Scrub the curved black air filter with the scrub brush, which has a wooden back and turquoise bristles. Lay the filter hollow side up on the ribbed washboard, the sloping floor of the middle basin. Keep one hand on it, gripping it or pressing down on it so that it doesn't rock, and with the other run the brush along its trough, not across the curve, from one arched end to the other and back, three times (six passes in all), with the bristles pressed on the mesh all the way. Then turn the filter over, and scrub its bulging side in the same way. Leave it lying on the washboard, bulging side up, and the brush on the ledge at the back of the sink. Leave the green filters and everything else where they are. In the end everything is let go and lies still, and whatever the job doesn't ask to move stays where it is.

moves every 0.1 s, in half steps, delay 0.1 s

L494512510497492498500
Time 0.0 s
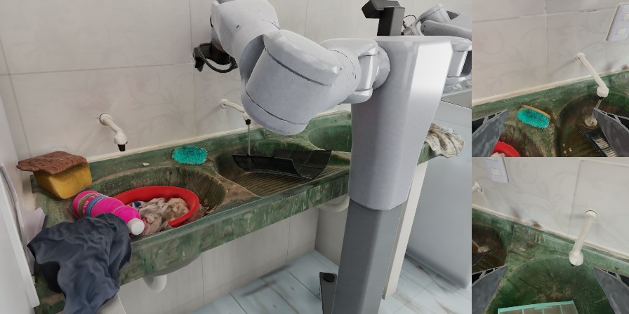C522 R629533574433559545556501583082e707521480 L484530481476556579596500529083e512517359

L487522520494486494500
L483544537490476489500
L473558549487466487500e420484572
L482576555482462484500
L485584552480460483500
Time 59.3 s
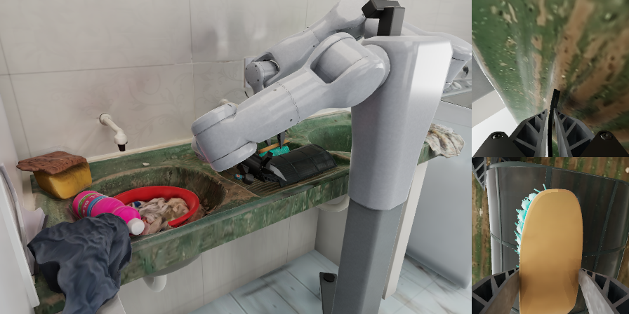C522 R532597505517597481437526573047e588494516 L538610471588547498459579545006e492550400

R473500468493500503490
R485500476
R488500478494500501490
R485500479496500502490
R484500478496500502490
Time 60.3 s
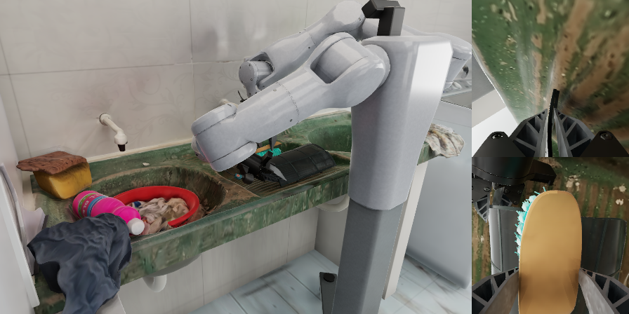C522 R525596500513596477437526573047e585497514 L538610472588547498459579545006e492550400

R492502483
R497502486
R500502486
R500502488
R500500488
R500500488
R500500488
R500500488
R500500488
R500498488
R500498488
R500498488
R500498488
R514498493499496497490
R529498499499494494490
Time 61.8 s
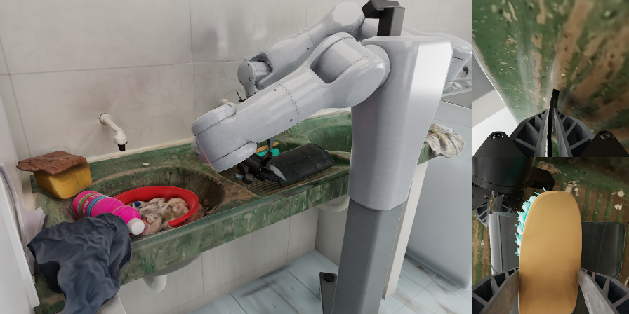C522 R524596499513596476436526573047e585497514 L538610471589546498459579545006e492550400

R541498510502494494490
R546502520504498491490 L496504500
R547502527505498492490 L497502498
R547502530505498492490 L497502498
R570508543509496487490e525480513 L498504499
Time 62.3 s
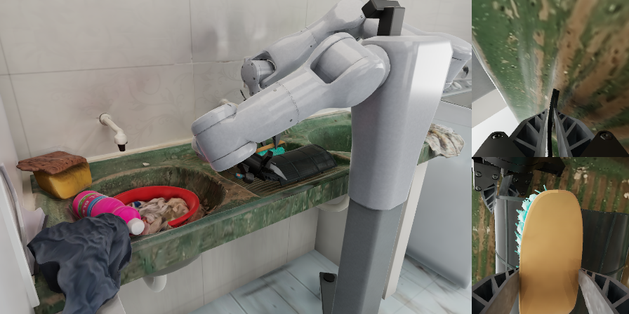C522 R531595502517596478435528570047e587494515 L538609472589547498459579545006e492550400

R561504542509498489490
R547506527507498493490
R548506529505498492490
R548506529506498490490
R550506530506500490490
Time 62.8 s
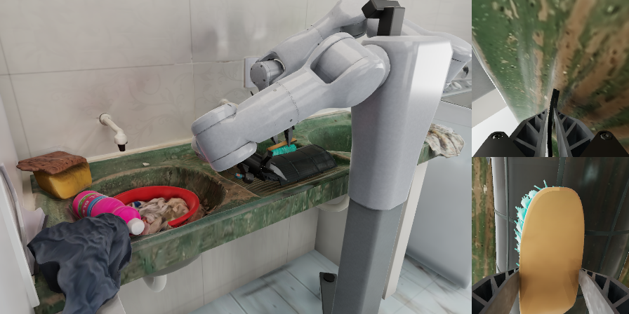C522 R543596510524596485435527571047e591491517 L538609472589546499459579545006e492550400

R551508528506498490490
R550504530506498490490
R575510543509496487490e520482506
R567506540508500488490
R553504529506500490490
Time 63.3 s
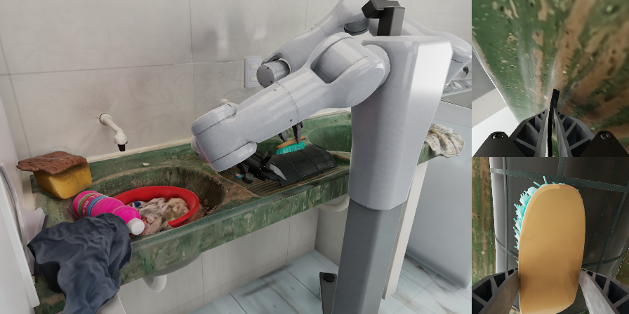C522 R550596516529595490435527571047e594488518 L538610472588547498459579545006e492550400

R569504537509498487490e518482505
R562502537508498488490
R544498524505498492490
R519498507502500497490
R495500492497502501490
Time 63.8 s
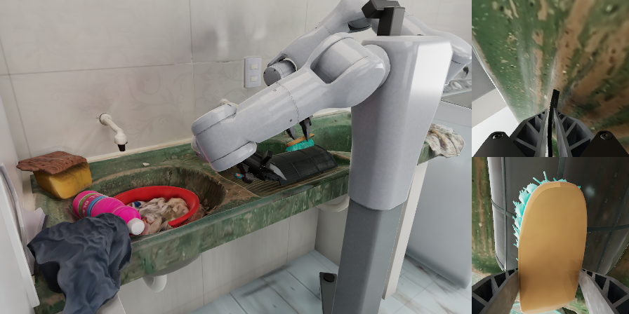C522 R561596523535594495435528571047e596486518 L538609472588547499459579545006e492550400

R480500483496502502490
R473502476495502504490
R471502474494502506490
R472506473494502506490
R471506472494500506490
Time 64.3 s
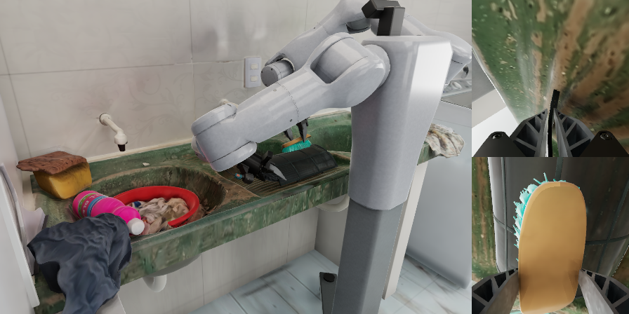C522 R555596519532594492436527572047e595487518 L538610472588547498459579545006e492550400

R470504469494500506490
R470502469492500505490
R471502467492500505490
R470502469492500505490
R470500469492502505490
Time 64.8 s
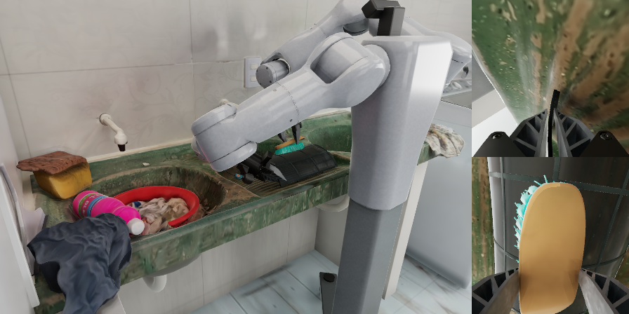C522 R549597515528595489436527572047e593489518 L538610472588547498459579545006e492550400

R472502470495502504490
R473502471495500504490
R471502472494500506490
R470502469492500505490
R470500469492500505490
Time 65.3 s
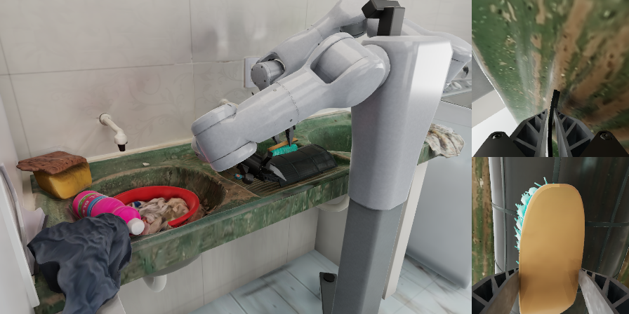C522 R541596510523596484436527572047e590491517 L538610472588547498459579545006e492550400

R472500470492502505490
R472500470494502506490
R472500473495500504490
R472500470495500504490
R472500470494502506490
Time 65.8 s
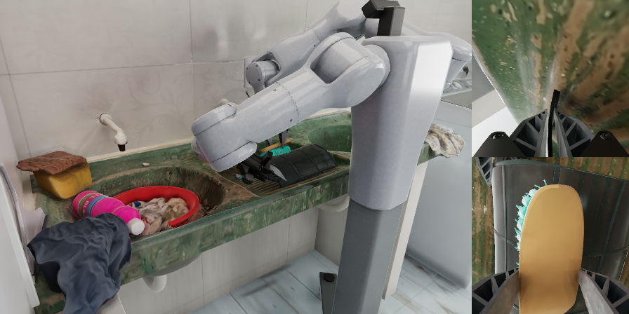C522 R534596505519596481436527572047e588494516 L538610472588547498459579545006e492550400

R471500472492502505490
R472502473493500503490
R472504473495500504490
R472502470494500506490
R475502472494500506490
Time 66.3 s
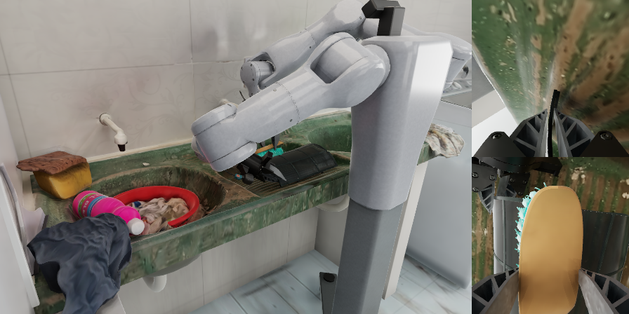C522 R526596500514596477436527572047e586496515 L538610471588547498459579545006e492550400

R477498473493500503490
R500498488498500499490
R521500504502498497490
R537500517503498492490
R543504525505498492490
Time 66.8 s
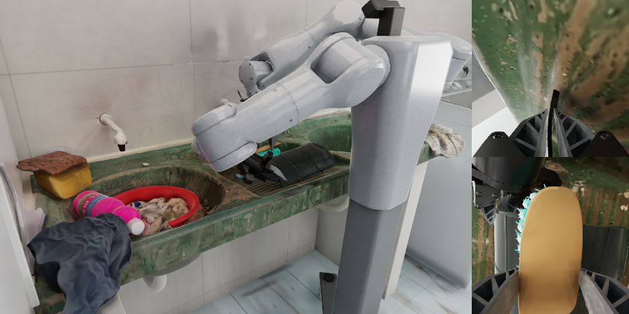C522 R527596499515596476436528571047e585496514 L538610472588547498459579545006e492550400

R545504529507498493490
R547502530505498492490
R549502531506498490490
R551506532506498490490e519488512
R554508535506498490490
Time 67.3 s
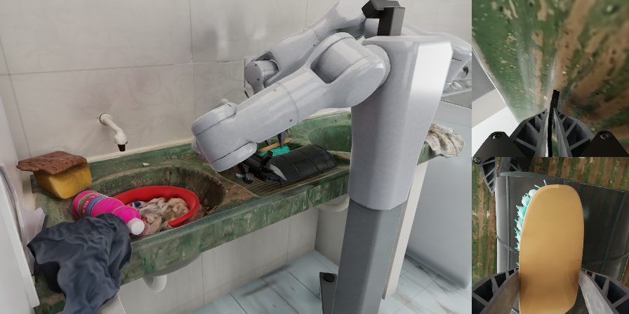C522 R537596506521596482435528571047e589493516 L538610472588547498459579545006e492550400

R548502529505498492490
R550502530506498490490
R549500531506498490490
R547498530507498493490
R545500529507498493490
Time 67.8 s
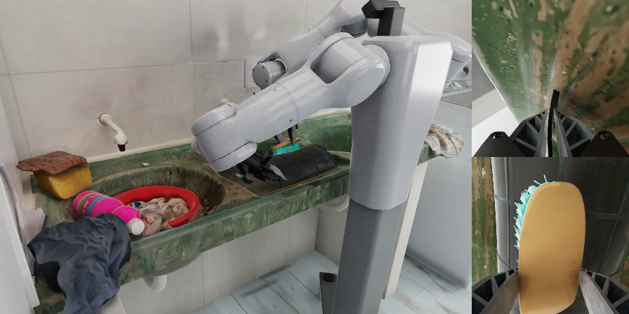C522 R547596513528595487436528571047e592490518 L538610472588547498459579545006e492550400

R543500530507498493490
R542502527504498493490
R528500516
R526500515503500495490
R528500516503498495490
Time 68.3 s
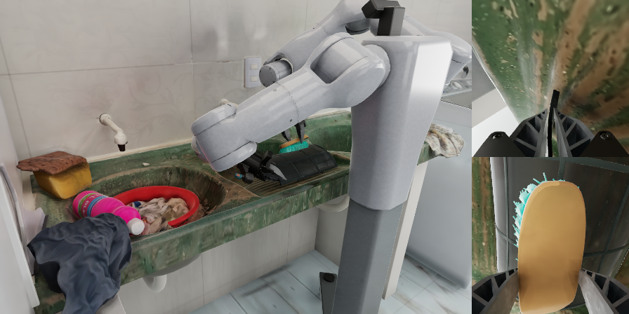C522 R554596518531595491436528571047e595487519 L538610472589547499459579545006e492550400

R527500517503500495490
R523502512
R520502510502500497490
R519504507e499494494
R516502508502498497490
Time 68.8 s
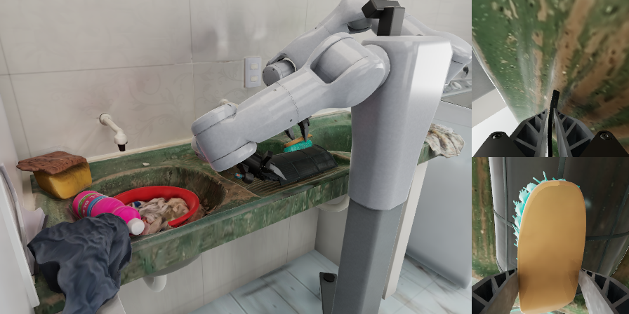C522 R558596521533594493436528571047e597486519 L538610472588547499459579545006e492550400

R518502509503498495490
R519502507
R519500507502500497490
R516500505
R516502505
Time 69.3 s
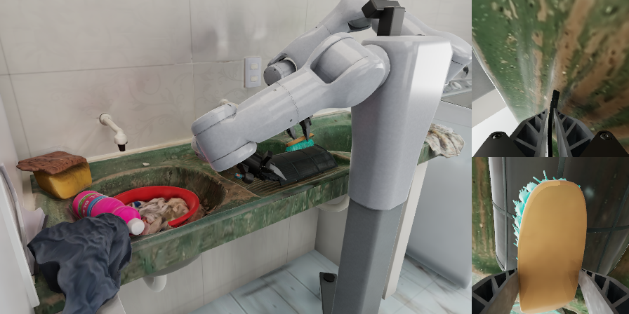C522 R560596523534594495435528571047e596485518 L538610472588547498459579545006e492550400

R509502504
R507504500
R507504500
R500500500
hold
hold
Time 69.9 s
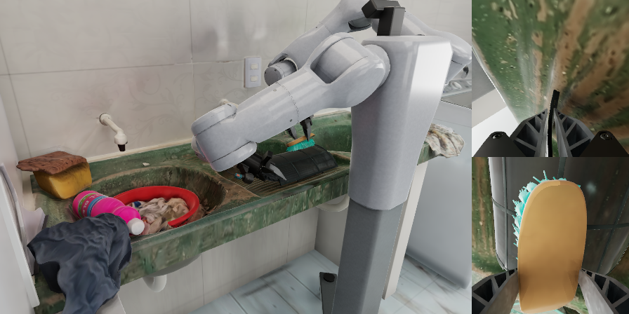C522 R561596523535593495436528571046e596485518 L538610472588547498459579545006e492550400

hold
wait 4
L501498498500500500518
L501496498500500500518
L501496498500500500513
L499494502e490480505
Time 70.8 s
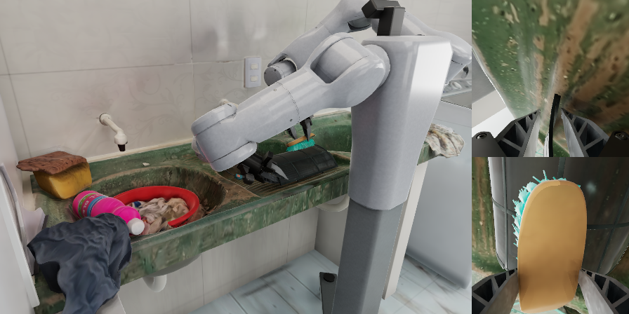C522 R561596523535593495436528571046e596485518 L539610471588547498459579545022e491549400

L483486504e485472509
L465476503
L445464508
L435458508
R506484509 L432450509
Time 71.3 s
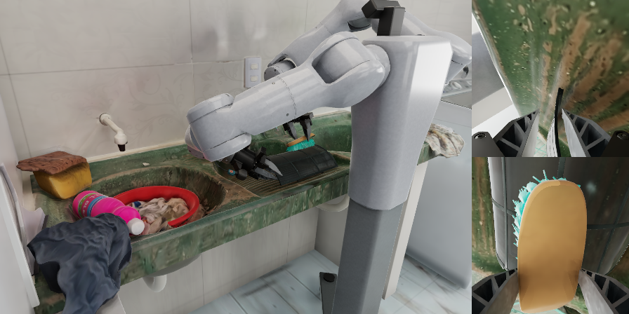C522 R561596523535593495436528571046e597485518 L531604471589546497460580545022e488543401

R513468518 L436446507504494505500
R509474515 L460464507503496507500
R500488507 L484484506
R499496502 L500494504
R499496502 L500494504
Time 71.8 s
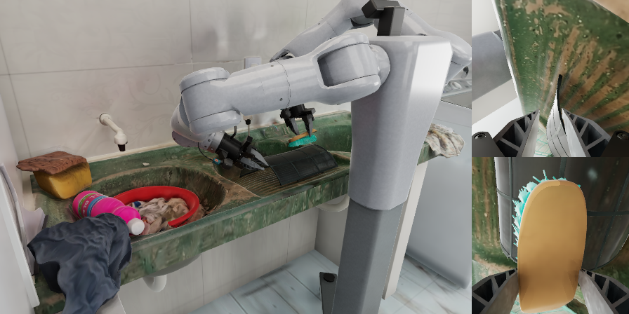C522 R563593525536593495436528571046e598483518 L523598471588548499457579544022e485533402

L500494504
R499496502 L500494504
L500494504
L500496504
hold
hold
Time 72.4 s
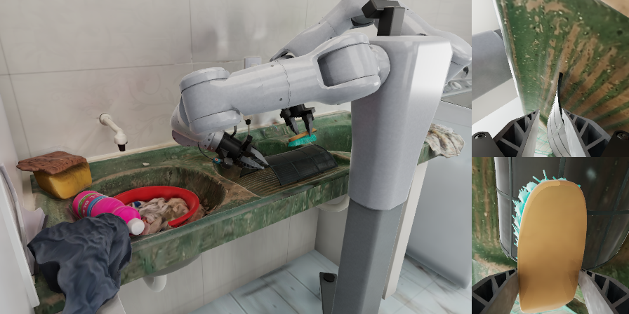C522 R563592525535593495436528571046e600481518 L523597472588548500457579545022e485533403

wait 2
R506486509
R513470518
R517464551503502509490
R521466578509502515490
R520488606515504524490
R513512617518504531490
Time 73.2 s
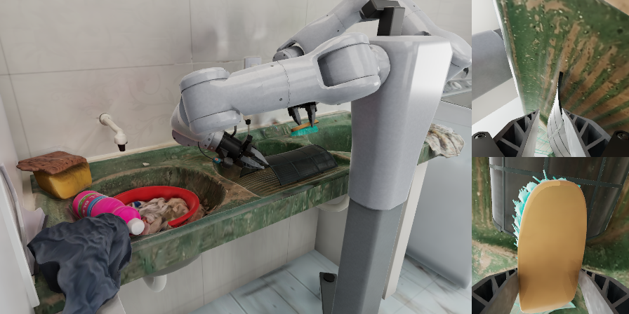C522 R566586540525597501433517572046e609478521 L523597472588548500457578545022e485533403

R516522620518506531490
R514524618517508530490
R513526617516506531490
R510528621517506530490
R488530611510506518490
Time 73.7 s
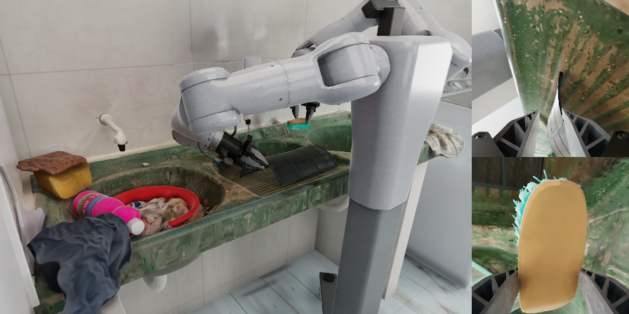C522 R568591568500599516434488574046e621482528 L523597472588548500457578545022e485533403

R464534605503504507490
R454542582
R459550560
R475548532
R488542516
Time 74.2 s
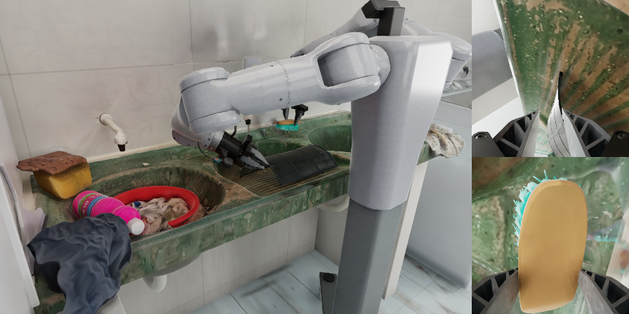C522 R560601590495598519437482575046e615496534 L523597472588548500457579545022e485533403

R495524504
R497508501
R496500502
R496500502
R496500502
hold
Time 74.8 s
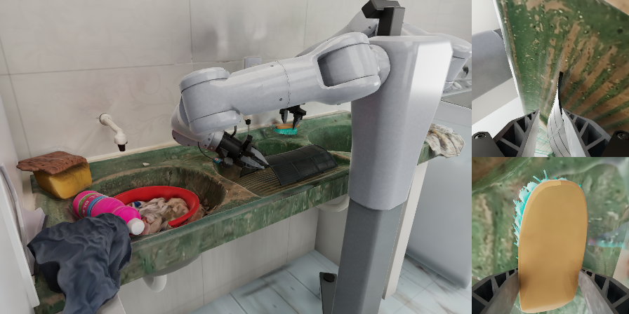C522 R560604591495598519437482575046e612500535 L523597472588548500457579545022e485533403

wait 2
R498504499
R498508499
R500508500
R500508500
R500510500
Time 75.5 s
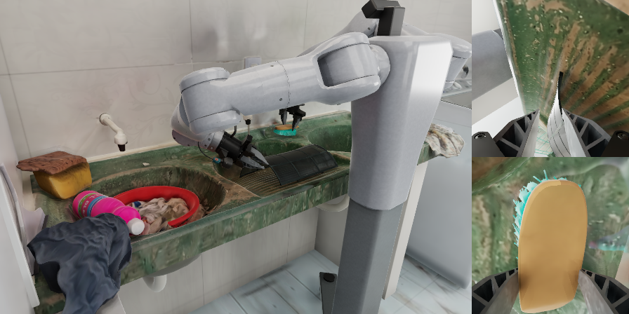C522 R559605591495598519437482575046e612501535 L523597472588548500457579545022e485533403

R500508500
R500508500
R500510500
R500508500
R500500500
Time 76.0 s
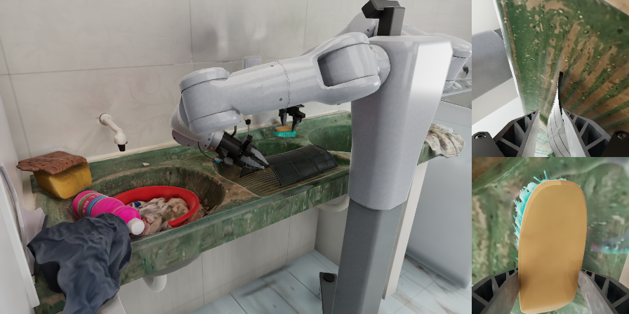C522 R559607591495598519437482575046e612502535 L523597472588548500457579545022e485533403

R500500500
hold
hold
R503500499500500500517
R502500501500500500517
R500500500500500500514
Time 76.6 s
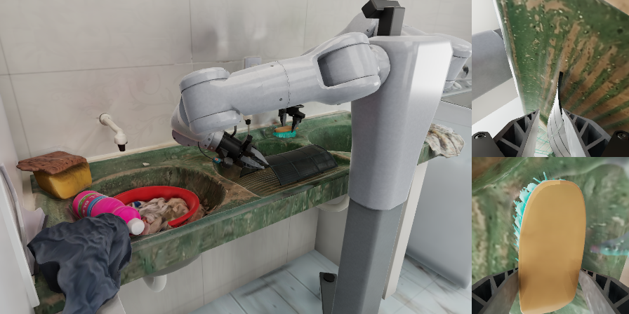C522 R559607591495598519436482575060e611502535 L523597472588548500457579545022e485533403

hold
hold
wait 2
R502484497
R503466492
R508436484
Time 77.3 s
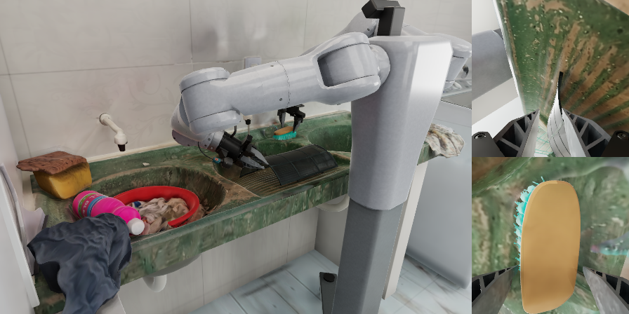C522 R559604590495598519436482575062e613499534 L523597472588548500457579545022e485533403

R513418473
R518416464
R524426456
R516458472
R504484493
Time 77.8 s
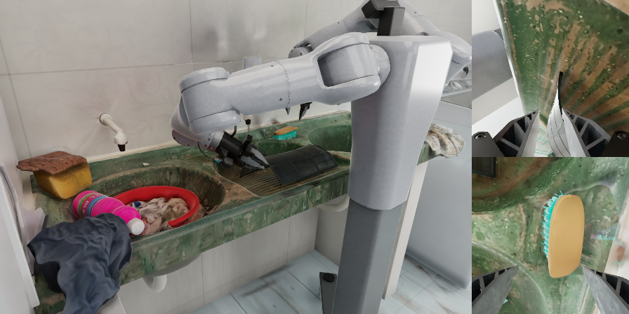C522 R563587581495598519436482575062e620486531 L523597472588548500457579545022e485533403

hold
hold
hold
hold
hold
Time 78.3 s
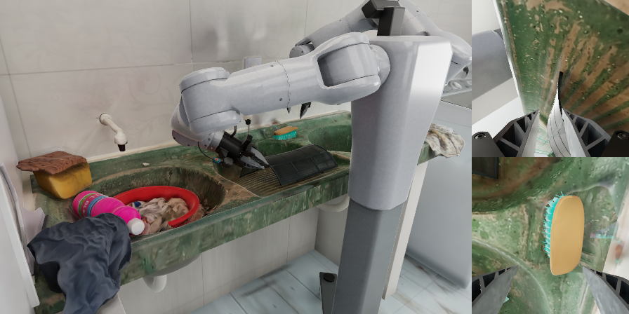C522 R563587581495598519436482575062e621485530 L523597472588548500457579545022e485533403

hold
hold
hold
hold
hold
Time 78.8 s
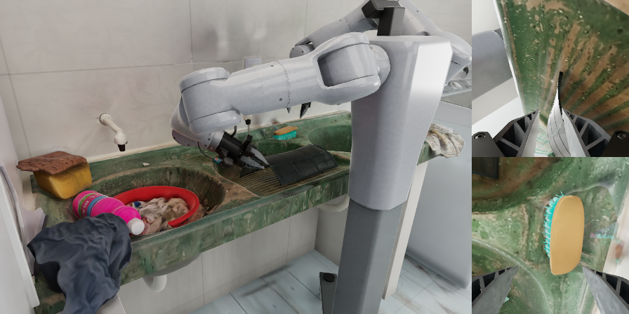C522 R563587581495598519436482575062e621485530 L523597472588548500457579545022e485533403

hold
hold
hold
hold
hold
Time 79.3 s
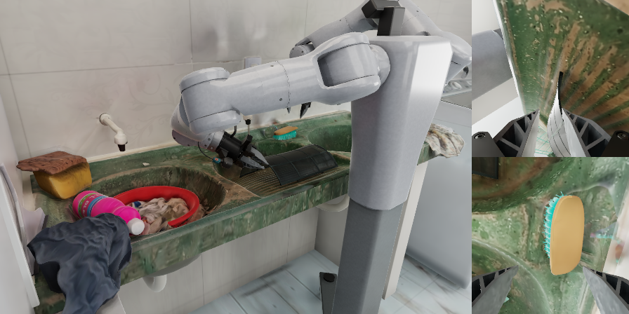C522 R563587581495598519436482575062e621485530 L523597472588548500457579545022e485533403

done
